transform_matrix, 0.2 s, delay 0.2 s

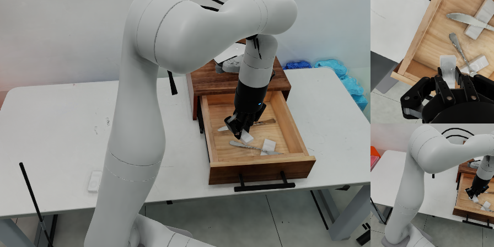R 433 -35 164, 0 0 -100, 82 -57 0, 30. Camera -194 -88 858, 64 23 -73, 35 -94 0
matrix: 0.567 0.824 -0.002 0.433 0.824 -0.567 0.000 -0.035 -0.001 -0.002 -1.000 0.164; gripper: 0.030

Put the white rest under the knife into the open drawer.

matrix: 0.568 0.823 -0.003 0.435 0.823 -0.568 0.001 -0.037 -0.001 -0.003 -1.000 0.122; gripper: 0.000
